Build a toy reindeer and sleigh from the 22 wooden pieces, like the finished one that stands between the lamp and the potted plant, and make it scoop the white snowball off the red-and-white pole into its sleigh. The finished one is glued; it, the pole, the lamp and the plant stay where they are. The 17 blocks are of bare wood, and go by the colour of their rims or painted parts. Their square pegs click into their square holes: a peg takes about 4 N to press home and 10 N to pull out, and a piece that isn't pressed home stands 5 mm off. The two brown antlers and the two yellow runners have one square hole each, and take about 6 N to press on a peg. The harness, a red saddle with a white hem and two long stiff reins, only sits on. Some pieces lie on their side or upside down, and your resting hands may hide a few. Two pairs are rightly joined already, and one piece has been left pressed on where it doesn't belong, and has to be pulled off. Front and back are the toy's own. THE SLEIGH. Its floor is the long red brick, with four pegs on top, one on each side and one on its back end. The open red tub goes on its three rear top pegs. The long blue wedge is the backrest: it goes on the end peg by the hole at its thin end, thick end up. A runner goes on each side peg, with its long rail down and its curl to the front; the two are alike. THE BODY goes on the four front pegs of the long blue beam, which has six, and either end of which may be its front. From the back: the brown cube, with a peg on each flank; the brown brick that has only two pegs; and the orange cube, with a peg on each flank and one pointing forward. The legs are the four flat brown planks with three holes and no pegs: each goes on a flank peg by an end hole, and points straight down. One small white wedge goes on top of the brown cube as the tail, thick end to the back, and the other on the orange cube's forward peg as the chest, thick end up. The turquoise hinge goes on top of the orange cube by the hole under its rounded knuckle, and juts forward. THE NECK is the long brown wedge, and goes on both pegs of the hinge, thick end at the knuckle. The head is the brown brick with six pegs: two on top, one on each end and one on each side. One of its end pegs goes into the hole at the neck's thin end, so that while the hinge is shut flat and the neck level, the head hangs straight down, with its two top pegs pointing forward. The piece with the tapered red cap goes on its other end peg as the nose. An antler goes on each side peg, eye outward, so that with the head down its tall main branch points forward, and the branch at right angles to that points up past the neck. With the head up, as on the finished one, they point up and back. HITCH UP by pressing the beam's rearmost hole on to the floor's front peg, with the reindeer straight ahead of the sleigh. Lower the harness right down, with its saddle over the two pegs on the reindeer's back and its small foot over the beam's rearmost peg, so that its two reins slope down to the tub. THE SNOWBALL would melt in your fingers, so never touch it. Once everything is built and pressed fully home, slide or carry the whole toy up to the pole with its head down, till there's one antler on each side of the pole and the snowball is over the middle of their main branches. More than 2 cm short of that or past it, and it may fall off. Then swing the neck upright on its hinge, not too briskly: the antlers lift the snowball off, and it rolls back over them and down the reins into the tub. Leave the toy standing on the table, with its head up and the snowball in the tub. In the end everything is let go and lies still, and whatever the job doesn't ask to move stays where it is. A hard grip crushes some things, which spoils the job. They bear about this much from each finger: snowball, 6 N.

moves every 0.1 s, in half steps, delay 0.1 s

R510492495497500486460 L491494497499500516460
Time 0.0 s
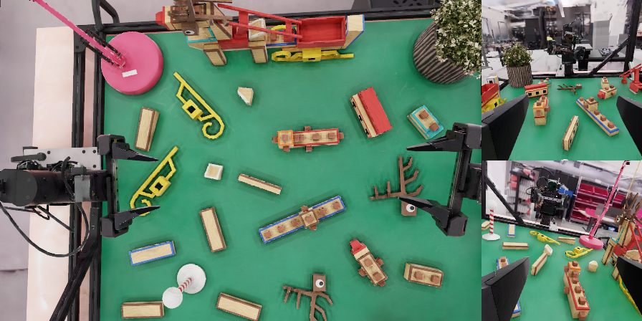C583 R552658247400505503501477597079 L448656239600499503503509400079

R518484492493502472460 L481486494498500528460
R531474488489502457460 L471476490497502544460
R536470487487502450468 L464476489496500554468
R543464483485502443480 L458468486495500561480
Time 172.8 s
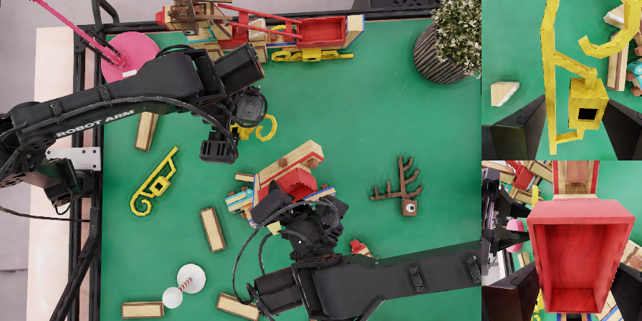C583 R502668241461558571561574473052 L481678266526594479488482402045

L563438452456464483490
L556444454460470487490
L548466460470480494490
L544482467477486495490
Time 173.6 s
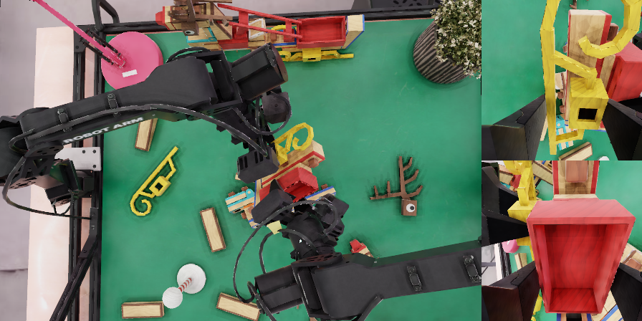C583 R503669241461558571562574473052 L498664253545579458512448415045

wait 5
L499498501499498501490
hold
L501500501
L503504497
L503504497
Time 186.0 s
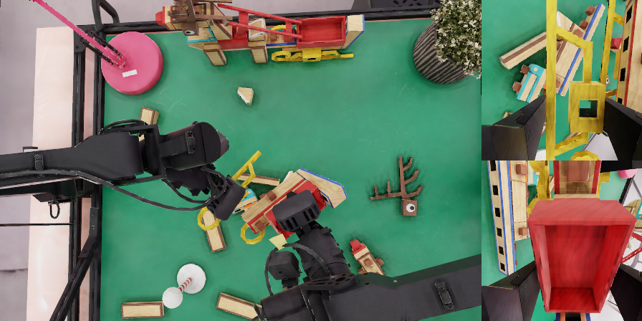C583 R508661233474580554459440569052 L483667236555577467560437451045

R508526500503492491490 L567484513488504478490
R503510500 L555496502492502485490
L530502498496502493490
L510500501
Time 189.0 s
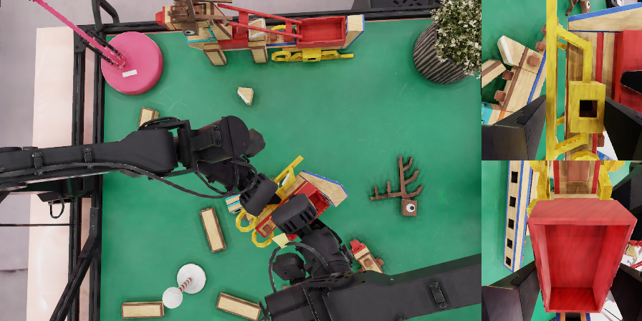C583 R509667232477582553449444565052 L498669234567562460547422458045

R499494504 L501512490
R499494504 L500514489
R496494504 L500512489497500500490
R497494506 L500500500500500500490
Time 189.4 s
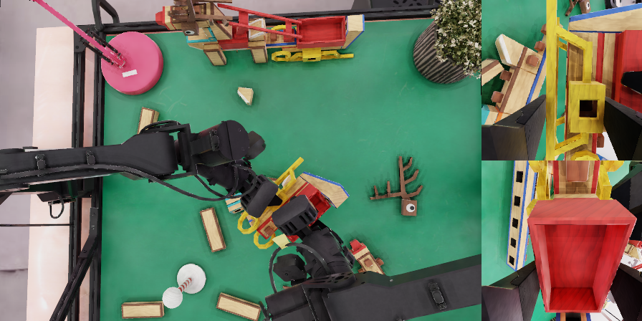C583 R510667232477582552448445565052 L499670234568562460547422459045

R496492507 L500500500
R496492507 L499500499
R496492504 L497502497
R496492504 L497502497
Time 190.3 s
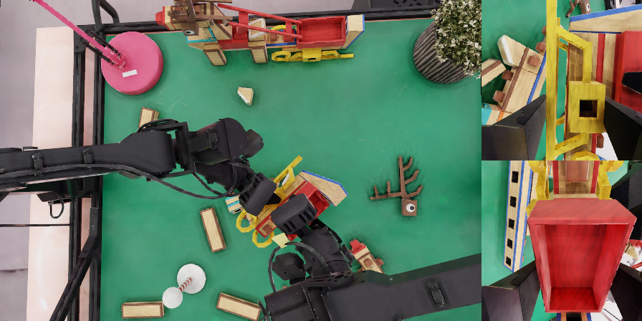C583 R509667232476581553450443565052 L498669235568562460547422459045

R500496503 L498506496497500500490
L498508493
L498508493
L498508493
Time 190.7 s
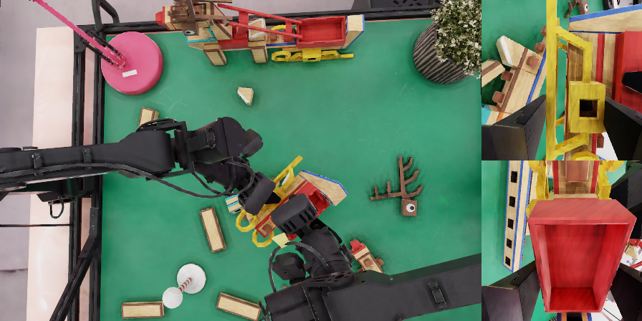C583 R509666232476581553450443565052 L498669235569561460546421459045

L496496502501502501490
L495486512503504506490
R497496503 L495490509503502506490
L497496500
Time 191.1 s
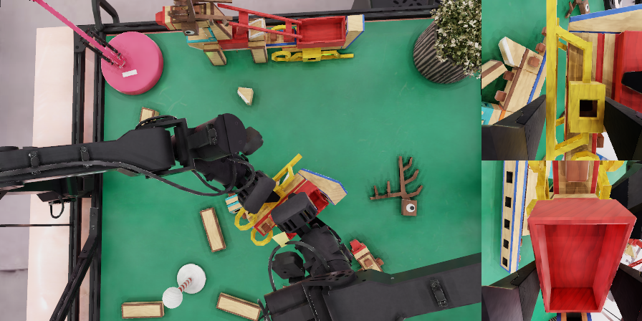C583 R509665233475581554451442565052 L498667236567562460547422458045

R501502496
hold
hold
hold
L500502500500500500514
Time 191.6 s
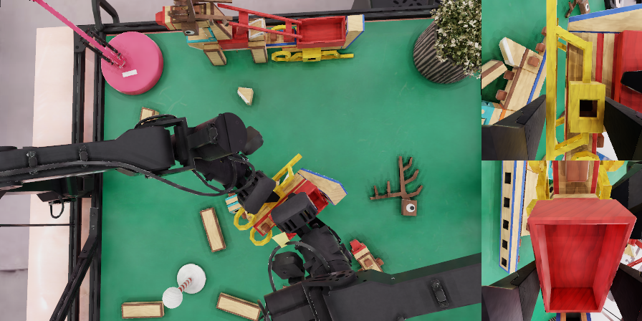C583 R509665233475581554452442565052 L498667235567563460547423457045

L500502500500500500514
L500502500500500500511
hold
hold
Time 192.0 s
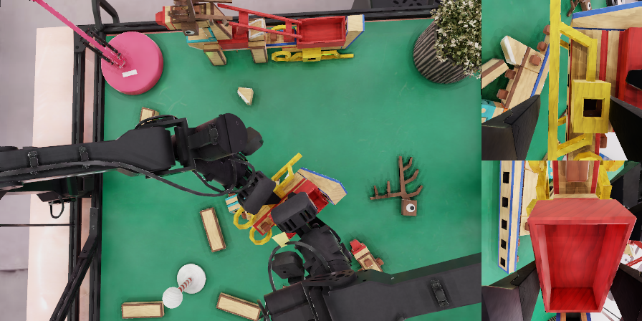C583 R509665233475580554452441565052 L497668235566563460548423458057

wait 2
L483484509
L468470520
R501500525497500492490 L453446519
R502500551494500483490 L445430512
R507498580488498475490 L439416501
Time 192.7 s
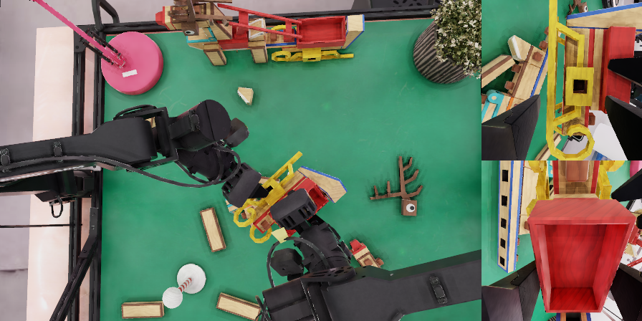C583 R509665236478582553450444566052 L491660238567563460548423458057

R512496593486496471490 L438414494
R524502604480496468490 L440424491
R531504608478494468490 L444436489
R542516602473492470490 L454452490
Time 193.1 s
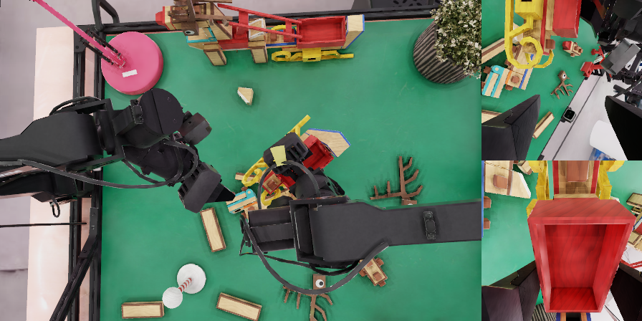C583 R511665256495590543440463571052 L479644237567563460548423458057

R550522599472492471490 L461462491
R560544580471492473490 L477480495
R566558567471492473490 L491492497
R564570537476494475490
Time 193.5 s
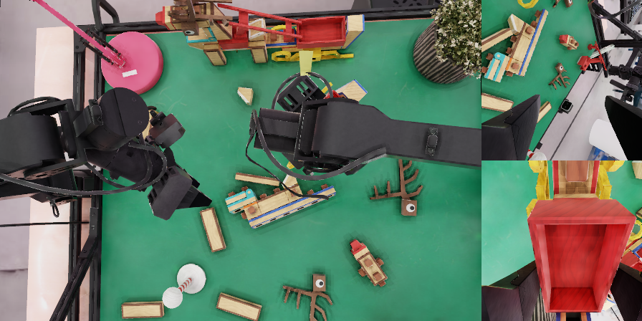C583 R522671274512596524432490572052 L473637236567563460548423458057

R554568518482498481490
R541558500491500486490
R532546495494498489490
R518524495497500494490
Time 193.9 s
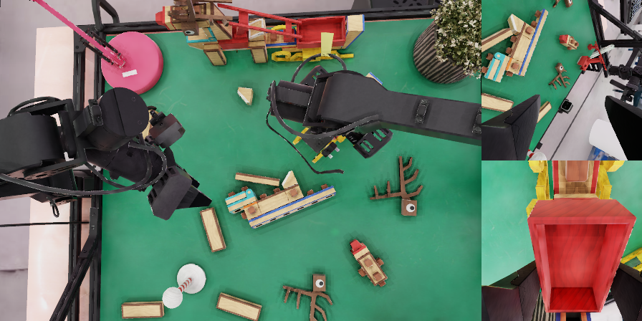C583 R532683278523596514431507572052 L473637236567563460548423458057

R507508498
hold
hold
hold
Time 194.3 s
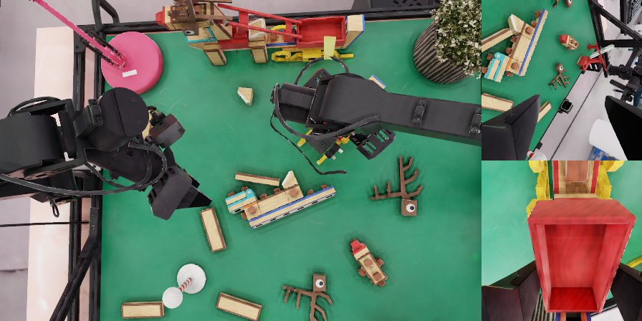C583 R533685277525596513431508572052 L473637236567563460547423458057

hold
R500504500
R500508500501498499490
R500508500
R500510500
R500510500
R500510500
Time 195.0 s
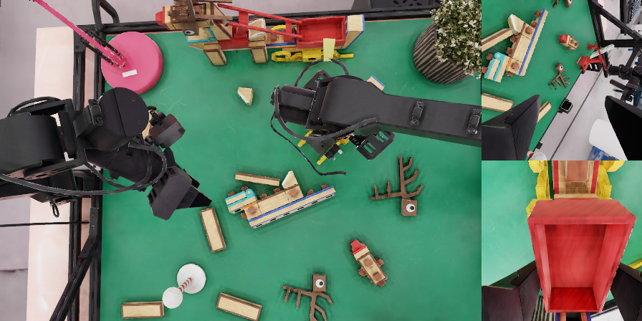C583 R533687277525596514430508571052 L473637236567563460547423458057

R500508500
R500508500
R500506500
R500508500
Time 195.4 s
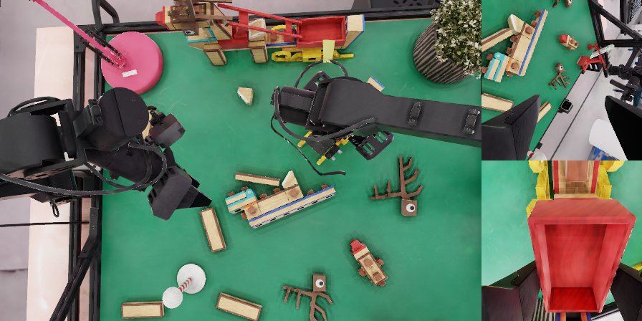C583 R533688277525596514430508571052 L473637236567563460547423458057

hold
hold
hold
hold
R500502500500500500515
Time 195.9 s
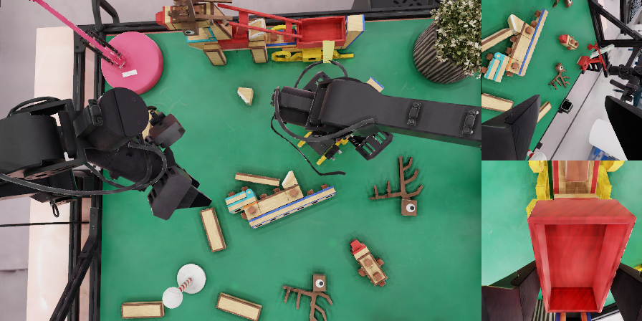C583 R533689277525596514430508571052 L473637236567563460547423458057

R501500499499500499515
R500500500500500500512
hold
hold
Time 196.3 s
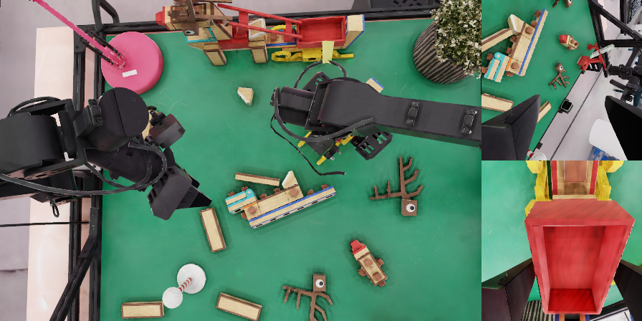C583 R533689277525596514430508571065 L473637236567563460547423458057

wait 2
R496472493 L512522514507494507500
R491444489 L524548527515486514500
R495418485500502527500 L534574545525478517492
R499406483499504551500 L537588557530472520492
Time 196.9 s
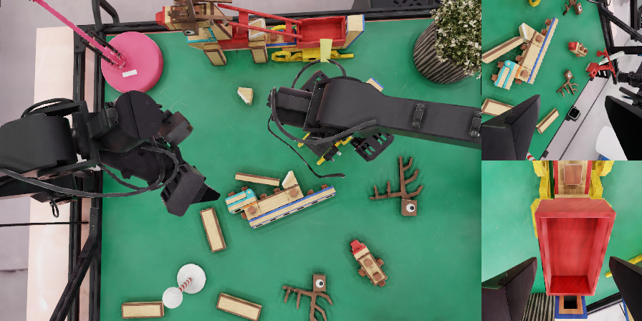C583 R533682276523596514430506571065 L476644239565569468554428455056

R506408484500504568500 L535598568536468523495
R515414481500504571500 L532604574541464524500
R521430481502502562500 L524606577548462525500
R521442484503500555500 L518604580553462525500
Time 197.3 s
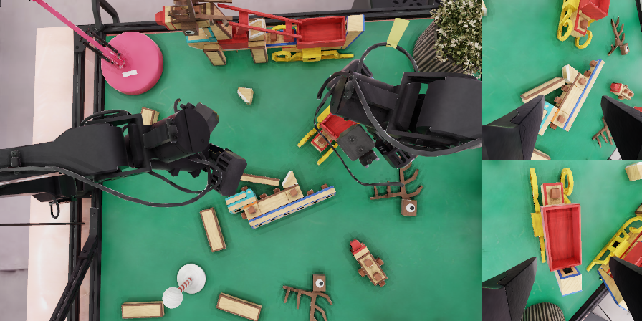C583 R535663273479597514436476573065 L483664252557582502573451453050

R518458487503498544500 L509594579557462521500
R515466490503498535500 L499586578559462519500
R508482491501498520500 L488572571560464515500
R503496497 L484560564561468513500
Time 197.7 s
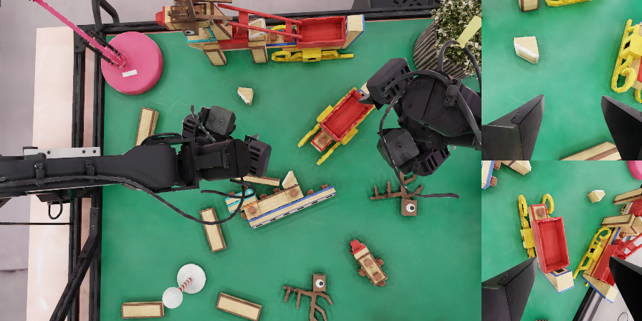C583 R538655270453587515445458572065 L486684268539579547589480460050

L481544553556474511500
L479532543550478508500
L482524537537484504500
L486522533528488502500
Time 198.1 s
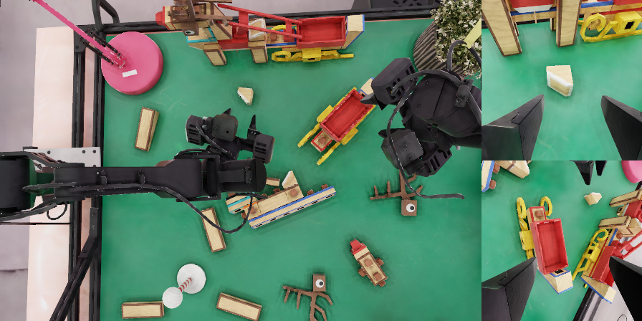C583 R538655270451586515446457572065 L482693279524557578596499472050

L492512520516492501500
L496506507506496503500
hold
hold
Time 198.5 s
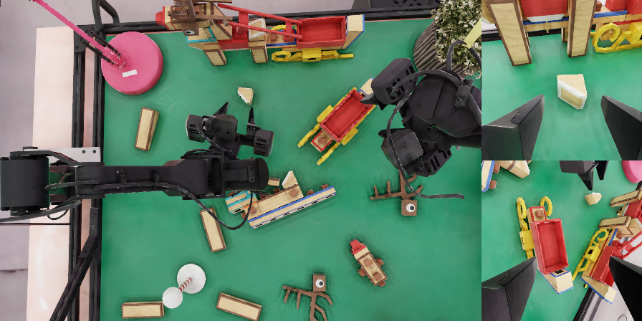C583 R538655270451586515446457572065 L481696283520550584597503476050

hold
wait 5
L503506514501500499500
L507514528
L507518534
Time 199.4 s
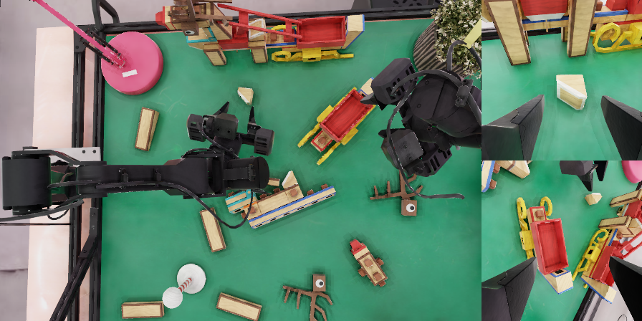C583 R538655270451586515446457572065 L482696284520549585597502476050

L505520532
L505516524
L504512520
L502506513
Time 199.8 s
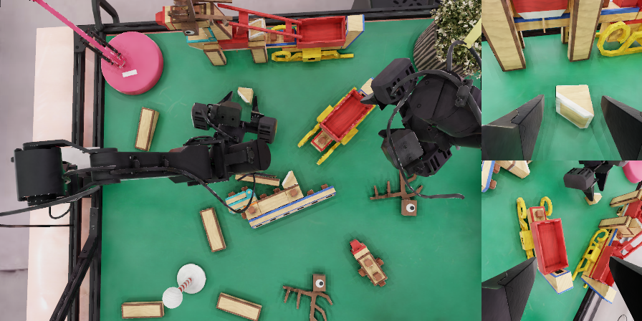C583 R538655270451586515446457572065 L483700290520549585597502476050

L502502507
L500502503500502500466
L500500503500500500466
L499502501500500500479
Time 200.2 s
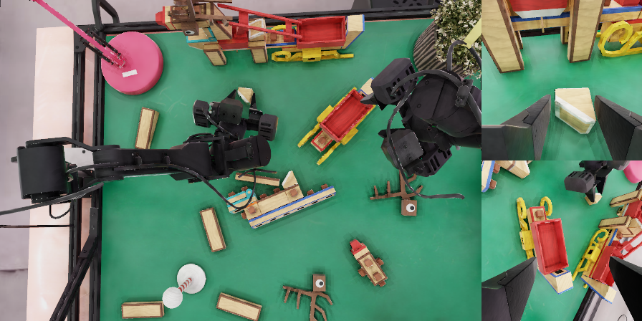C583 R538655270451586515446457572065 L483701291520549584597502475035

L500500500500500500486
L499500501500500500486
L501500501500500500486
hold
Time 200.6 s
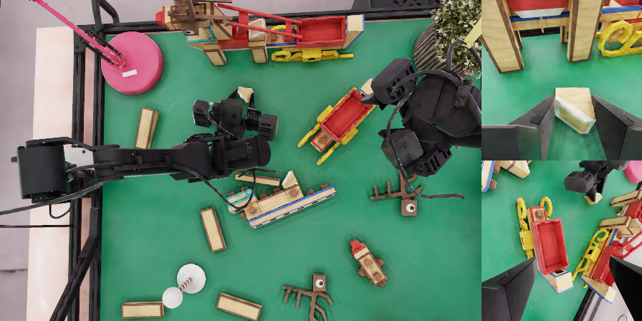C583 R538655270451586515446457572065 L483701291520549584597502475031

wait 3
L500470500
L503442500
L497424489480502492490
L488422478461502489490
L473458459441500484490
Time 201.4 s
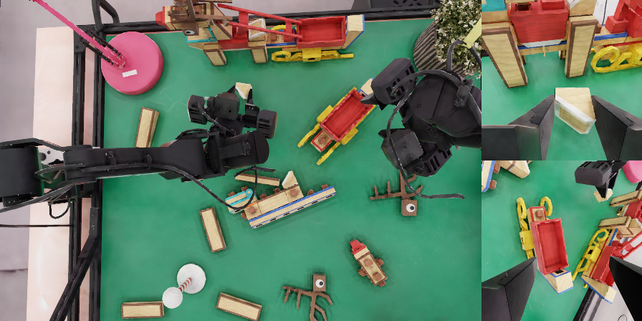C583 R538655270451586515446457572065 L483689290522555580597498475031

L458500445432498486490
L452524431426490486490
L452530423425486487490
L449526417426482491490
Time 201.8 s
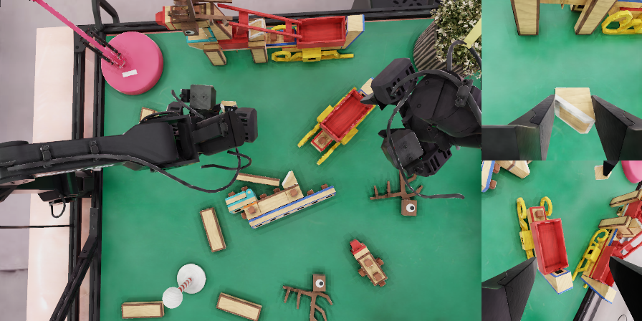C583 R538655270451586515446457572065 L475687279526584548597478486031

L449524414426480494490
L449516411429476497490
L450512410429474500490
L454508411431470501490
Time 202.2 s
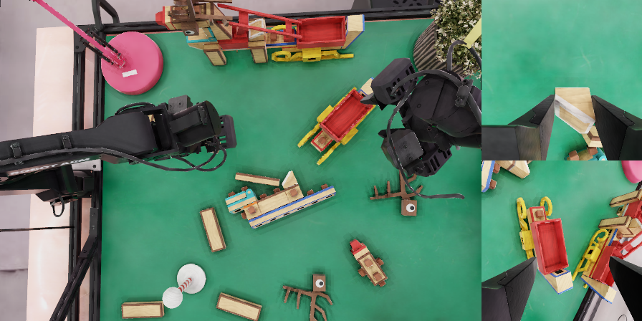C583 R538655270451586515446457572065 L465690262525597506596475514031

L457506411431470504490
L463512425438472505490
L468520435445476506490
L479534455463484504490
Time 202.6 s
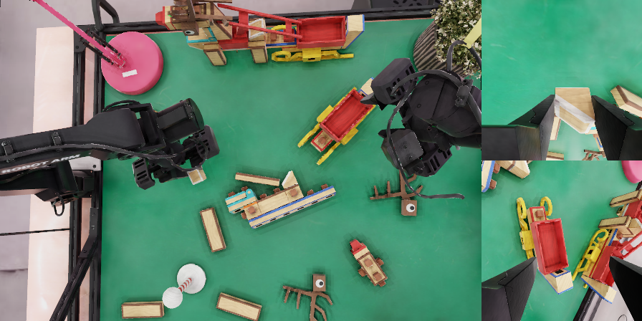C583 R538655270451586515446457572065 L457692247525591468591490541031

L485546472477490504490
L492532488490494502490
L497510494
hold
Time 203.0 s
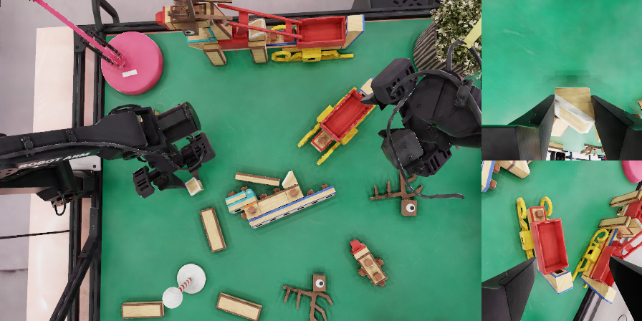C583 R538655270451586515446457572065 L454699243526587457588497548031

hold
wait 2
L500504500501500501490
L501508501
L500512500
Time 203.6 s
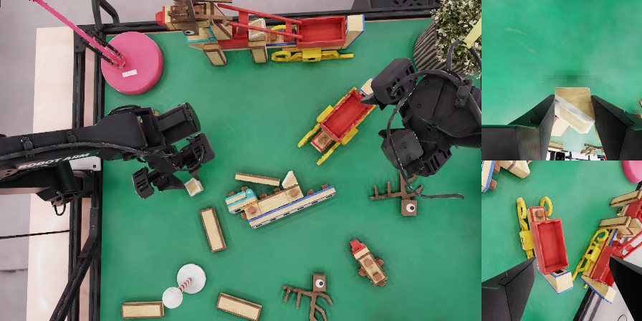C583 R538655270451586515446457572065 L454699242526587457588498548031

L500508500501500501490
L501508501
L500510500
L500508500
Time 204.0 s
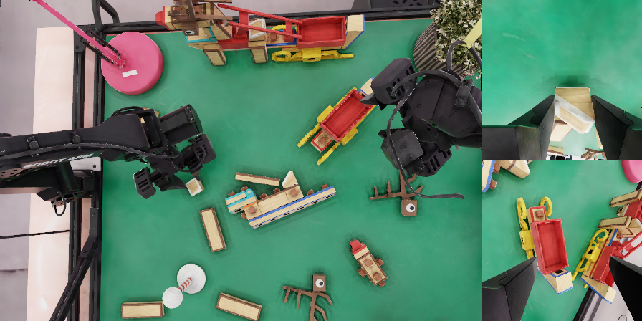C583 R538655270451586515446457572065 L454701243525587458588498548031

L500508500
L500508500
L500508500
L497506500
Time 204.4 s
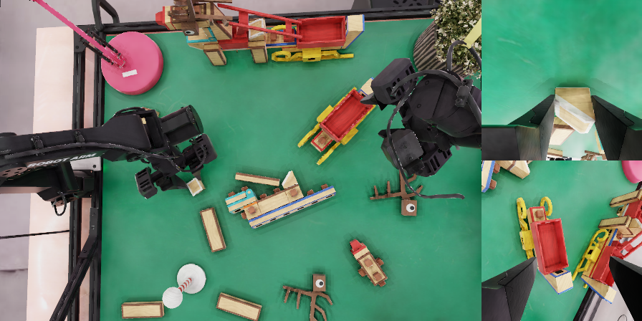C583 R538655270451586515446457572065 L454702243525587458588498548031

L500504500
L500504500
L500500500
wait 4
L500500500500500500515
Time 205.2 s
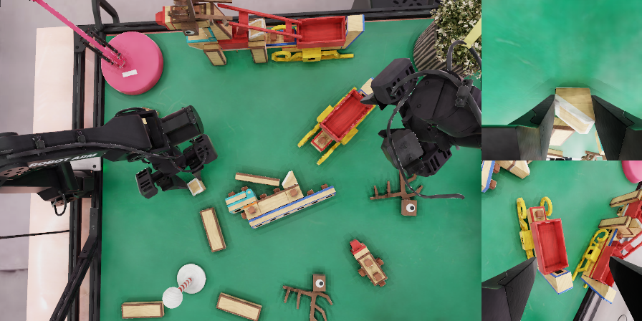C583 R538655270451586515446457572065 L454702242525587458588498548031

L500500500500500500515
L500502500500500500512
hold
hold
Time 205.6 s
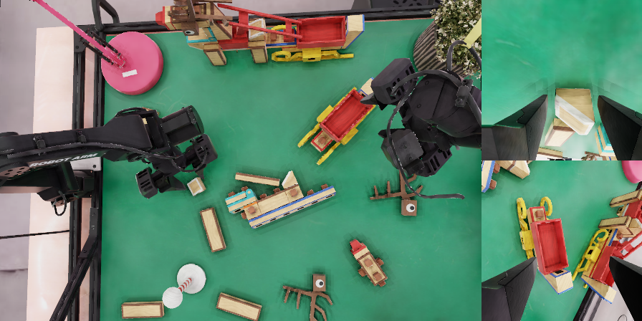C583 R538655270451586515446457572065 L454703243525587458588498548044

hold
hold
R477498490490502493500 L493474513
R452498478480502489500 L485450525
R428506463471504481500 L482452519517522497500
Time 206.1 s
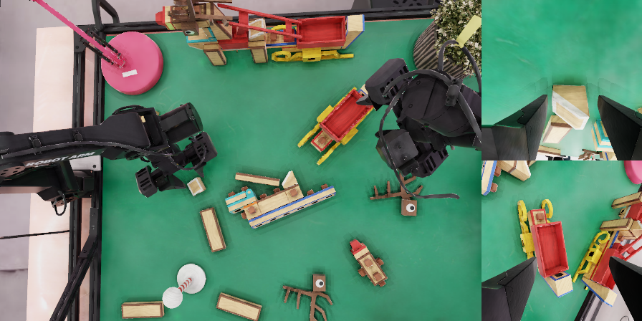C583 R535655269453588512445461574065 L454700244526587458587498549044

R415514454465504479500 L480468506532542492500
R407528444462508473500 L486486498542554490500
R407540438462510470500 L487498496545558490500
R414552431465512467500 L491506492543560489500
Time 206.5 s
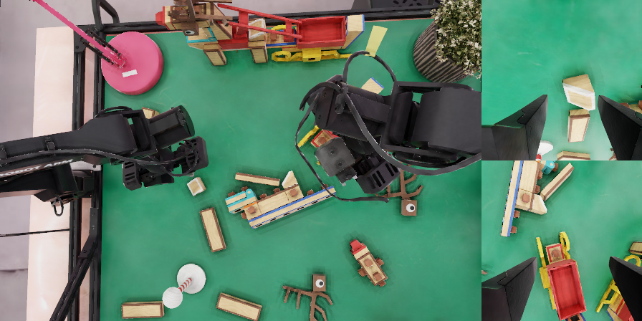C583 R518659259469595492444489582065 L450694244520594471597486520044

R421560426469512466500 L491508492543558489500
R434568427473512467500 L496508493543558489500
R445572427476512470500 L498506493545560487500
R459570435482512472500 L501504493545560487505
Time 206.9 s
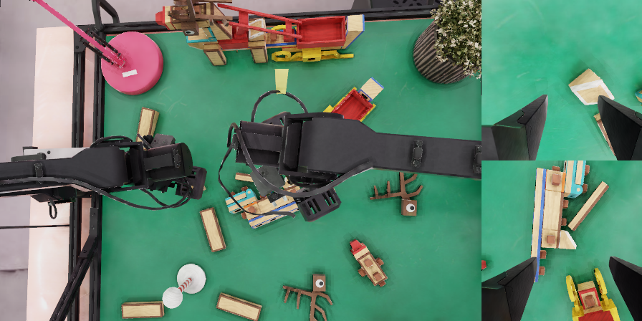C583 R503671245490596474452518586065 L448695241520598491594478475044

R467564445486510476500 L505500491545558487505
R476550456490508485500 L507496490545556487500
R480542465493506490500 L507494490545554487500
R491524483 L508492488542548487500
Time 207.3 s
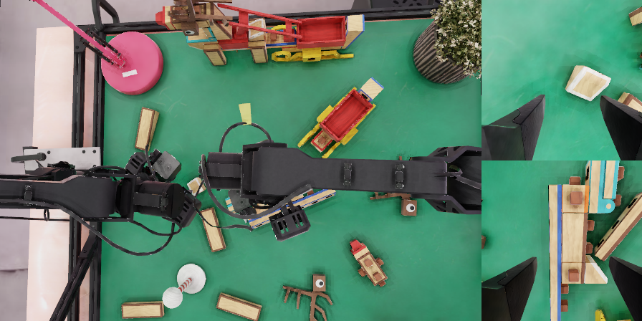C583 R497684234501594466462532587065 L448696238530595511573485434049

R498508496 L508490488536544487500
L507490490528534490500
L505492491524528492500
L503496494513516495500
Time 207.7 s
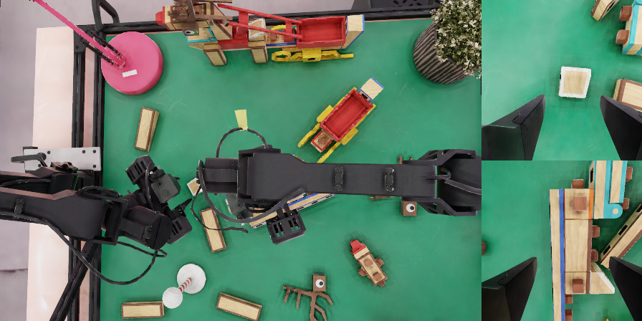C583 R497686233502594465463533587065 L449695235542588522550498414049

L501498499504504498500
hold
hold
hold
